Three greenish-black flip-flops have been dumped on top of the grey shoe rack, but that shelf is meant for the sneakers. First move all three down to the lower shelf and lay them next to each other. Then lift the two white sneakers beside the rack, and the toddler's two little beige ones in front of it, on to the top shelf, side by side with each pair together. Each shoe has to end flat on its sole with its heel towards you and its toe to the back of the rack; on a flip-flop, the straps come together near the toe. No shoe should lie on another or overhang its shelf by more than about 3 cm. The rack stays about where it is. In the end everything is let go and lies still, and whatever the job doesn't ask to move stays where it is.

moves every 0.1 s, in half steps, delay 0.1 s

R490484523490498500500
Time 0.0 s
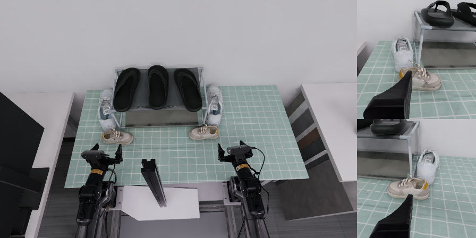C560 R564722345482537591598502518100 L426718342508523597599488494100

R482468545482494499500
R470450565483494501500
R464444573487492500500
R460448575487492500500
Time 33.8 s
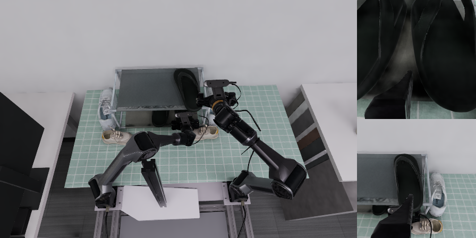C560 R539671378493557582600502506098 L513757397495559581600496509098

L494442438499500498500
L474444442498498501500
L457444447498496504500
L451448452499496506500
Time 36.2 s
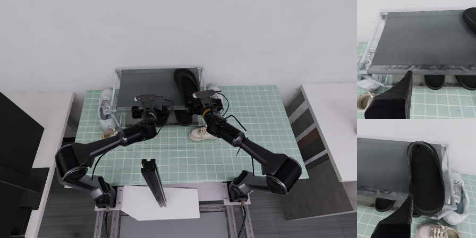C560 R528693384481555581598503522098 L472695379494557582600500508098

R474568513497486500500 L461448496
R485540507499492498500 L459446494502502496500
R495518504 L453440492503502495500
R501512502 L450434492503504495500
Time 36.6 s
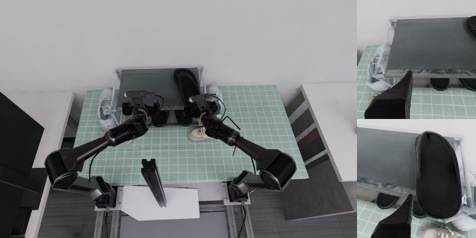C560 R524701386475555579596503528098 L464687378495556583600499507098

R503514500 L464448493503502495500
R502514499 L469456494
R503514497 L474460493502502496500
R502512499 L475460492503504495500
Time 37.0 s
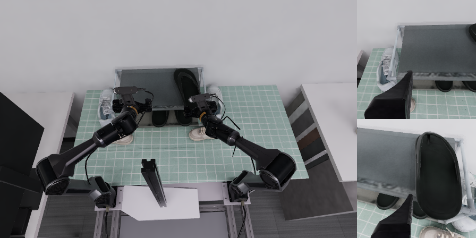C560 R524702386475555580596503529098 L457680377495555583600499507098

R502508499 L478464495503504495500
R502504499 L483468495503502495500
L488472497
L489474496
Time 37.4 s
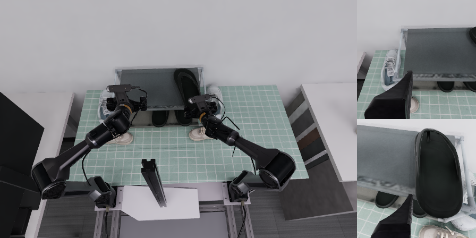C560 R525703386475556579596502528098 L453675376496554584600498506098

L489474496
L489474496503502495500
L489476496503504495500
L493480498503502495500
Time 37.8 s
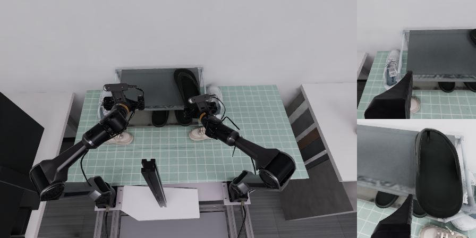C560 R525703386475556579596502528098 L451673375496554584600498506098

L500484500
L503486500
L503486500
L503486500
L503486500
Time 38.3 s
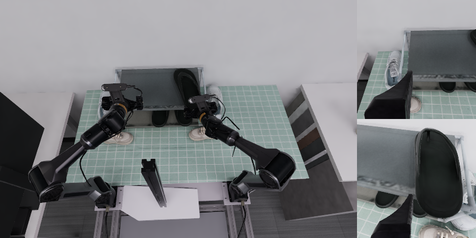C560 R525703386475556579596502528098 L450673375496554584600498506098

L503488500
L503492500
L504496502
L504498502
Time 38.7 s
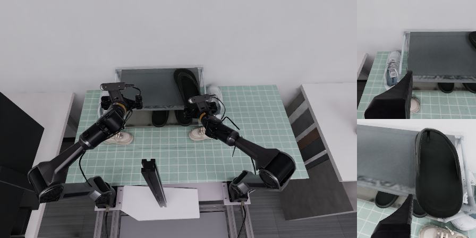C560 R525703386475556579596502528098 L450671375497553584600496506098

L503498500
hold
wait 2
R497510515
R493520529
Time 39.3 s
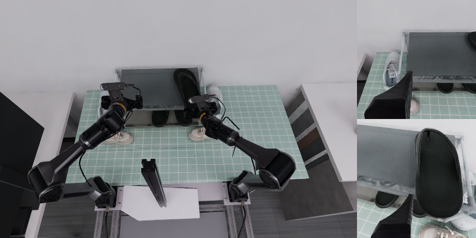C560 R525703386475556579596502528098 L450671375497553585600496506098

R489528540502500499500
R487528544
R488514533
R488508530
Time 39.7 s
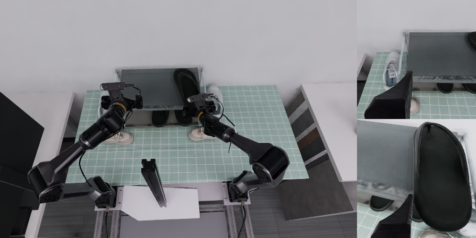C560 R524708391476557579596501528098 L450671375497553585600496506098

R488508530
R492506525
R492504519
R494502518
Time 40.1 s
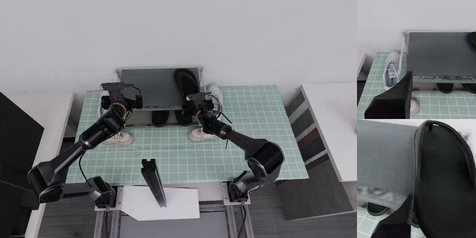C560 R523710394476556579596501528098 L450671375497553585600496506098

R494498515501498502460
R496498511501498502460
R499496508503500500460
R498498507501500502460
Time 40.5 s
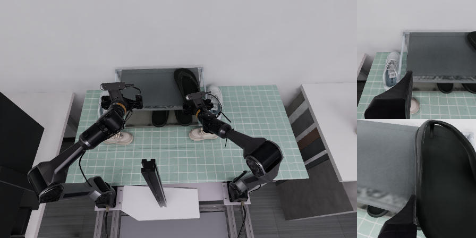C560 R522711395475556579596501529090 L450671375497553585600496506098

R498496507501500502460
R498490501
R499484498
R499476496
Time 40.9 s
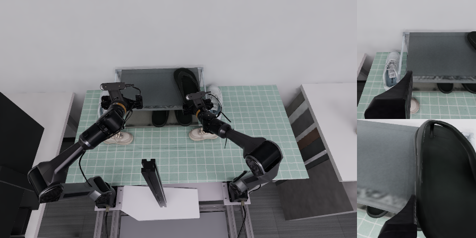C560 R522711396475556579596501529090 L450671375497553585600496506098

R499466493
R498470494
R497472497
R499476498
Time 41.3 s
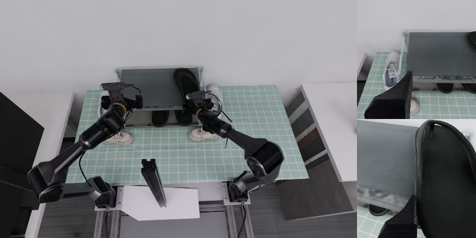C560 R522710395475557578596502530090 L450671375497553585600496506098

R497478500
R497478500
R497478500
R498482501
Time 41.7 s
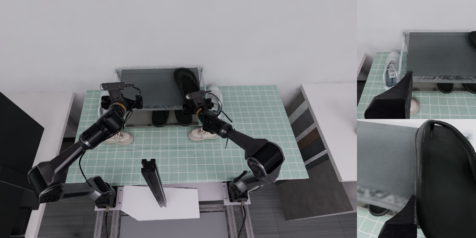C560 R522709395475557578596502529090 L450671375497553585600496506098

R498490501
hold
hold
hold
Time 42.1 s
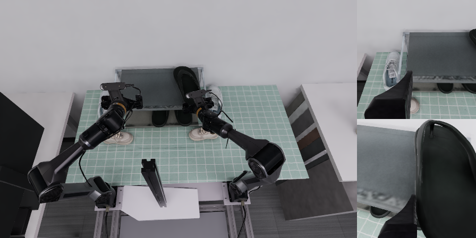C560 R522707395475556579596502529090 L450671375497553585600496506098

R485486478501496502490
R471470457503490503490
R460462440504486505490
R458470431503484503490
R457482427500482503490
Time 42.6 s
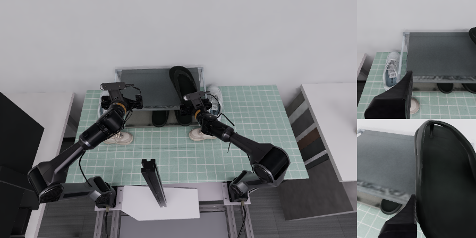C560 R517701388469553579594503534090 L450671375497553585600496506098

R460492424498482501490
R473500444497486500490
R473504444497486500490
R470508437496484501490
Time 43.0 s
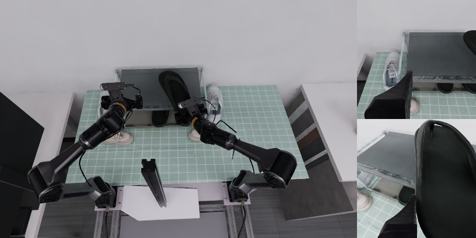C560 R510697377460551576590505543090 L450671375497553585600496506098

R464510424494480502490
R472510443496484501490
R474512442493484501490
R471516436493484501490
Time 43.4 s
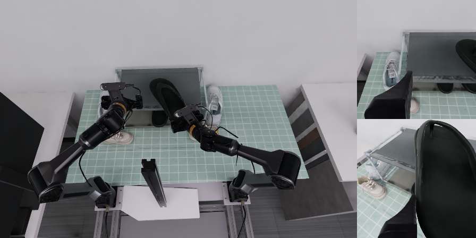C560 R504696366452552571585507553090 L450671375497553585600496506098

R466518422493480501490
R474516442494484499490
R475518443493486501490
R470522437492484499490
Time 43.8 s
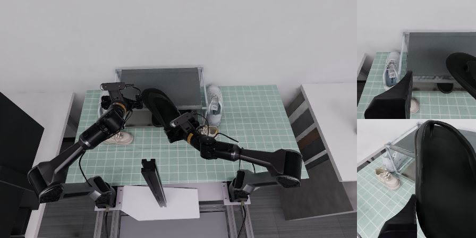C560 R499697355444553564579509561090 L450671375497553585600496506098

R464528426489480499490
R472526443492484499490
R471538451490488498490
R466550451486488496490
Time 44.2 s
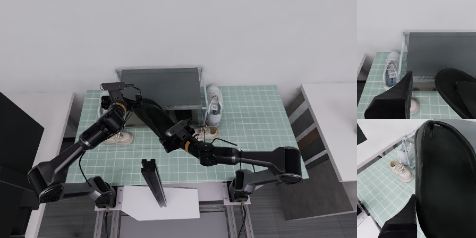C560 R494699346438555556573512568090 L450671375497553585600496506098

R456562445485486494490
R465552459489488493490
R463560483489494493490
R459568507488500492490
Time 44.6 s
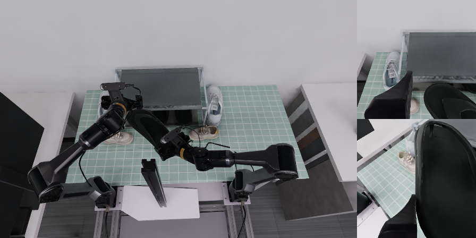C560 R488706338437560549569516570090 L450671375497553585600496506098

R452578520487504490490
R464554519491504495490
R465546530493506495490
R461544547496510495490
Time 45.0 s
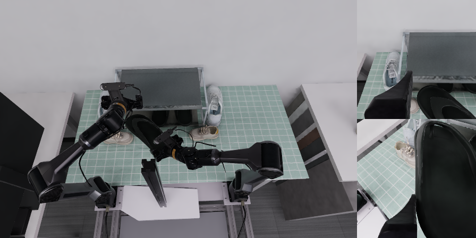C560 R483715340441566546571516568090 L450671375497553585600496506098

R455550559495516494490
R467542545496512495490
R465538546499514496490
R459536554502518496490
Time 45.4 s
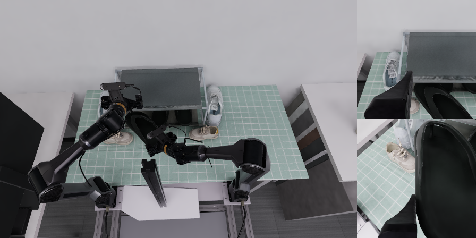C560 R476722348446569549577516562090 L450671375497553585600496506098

R452538564503524495490
R470532552503520495490
R473532555506522495490
R465532562507526497490
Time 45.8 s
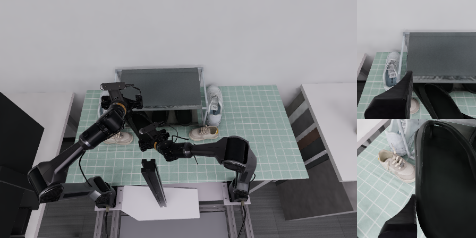C560 R468726355451569554582515555090 L450671375497553585600496506098

R457534571509530495490
R473528555506522495490
R475530556509524495490
R470534562510528497490
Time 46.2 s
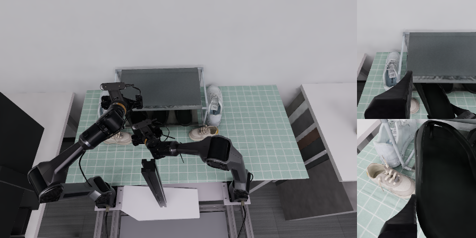C560 R461730363459567562588512545090 L450671375497553585600496506098

R464538567513532497490
R467542570516534497490
R471546572516534497490
R474546570516532497490
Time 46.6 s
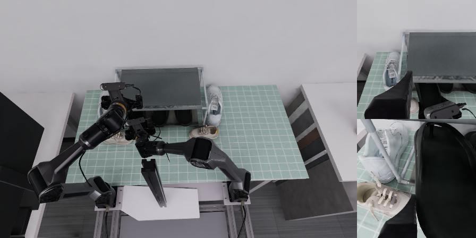C560 R453735372469563571594510532090 L450671375497553585600496506098

R485550571515528496490
R495554573512526493490
R501554571509522492490
R506544559507518492490
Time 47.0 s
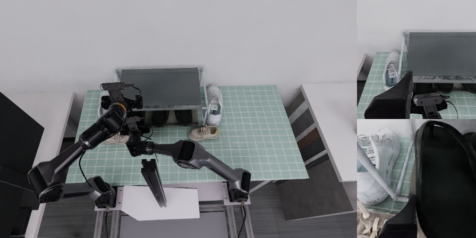C560 R447743382480557579598509518090 L450671375497553585600496506098

R510540548504512492490
R513536538504508492490
R513534536502506493490
R513530533502506493490
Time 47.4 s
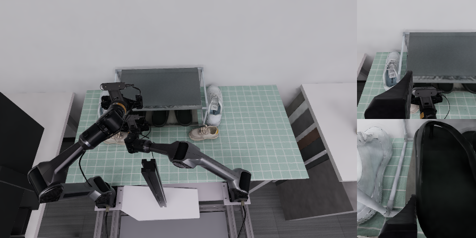C560 R446749390487556582599507511089 L450671375497553585600496506098

R514526527502506493490
R513520523502504493490
R513518520501502494490
R513520520
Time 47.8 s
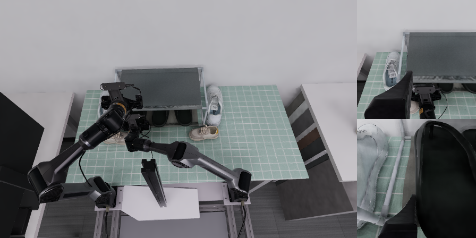C560 R446752393489555583599506509089 L450671375497553585600496506098

R512522521
R509522521
R507518518
R504514512
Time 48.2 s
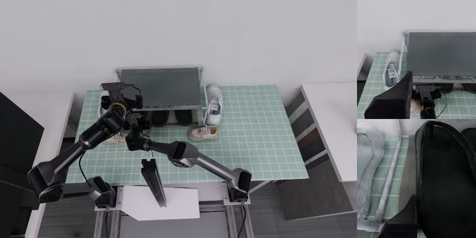C560 R447754395490555583600505509089 L450671375497553585600496506098

R505510509
R506510508
R506508508
R506510508
R506508508
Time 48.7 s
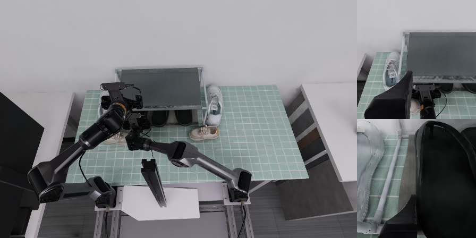C560 R447755396490556583600505508089 L450671375497553585600496506098

R505508506
R503506503
hold
hold
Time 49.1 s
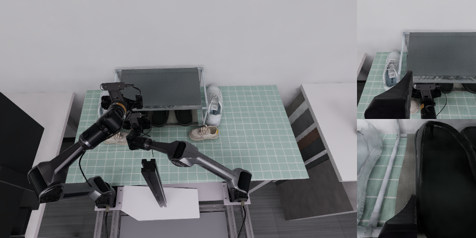C560 R448756397491556583600504508089 L450671375497553585600496506098

hold
hold
hold
R499500498500500500514
R499500498500500500510
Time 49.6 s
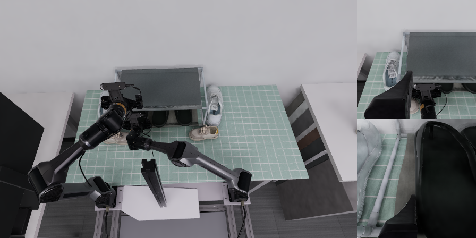C560 R448756397491555583600504509090 L450671375497553585600496506098

R500500500500500500508
R500500497
hold
hold
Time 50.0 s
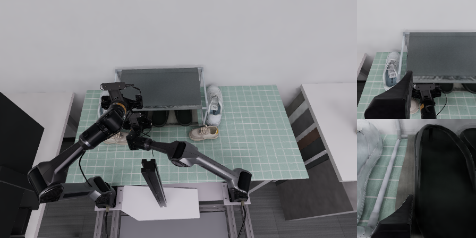C560 R448755397491555583600503509098 L450671375497553585600496506098

R501496489 L478516510500500503500
R502488478 L453532522499498506500
R503484472 L440548528499496506500
R498486476 L461540518
R499480470 L461540516500500503492
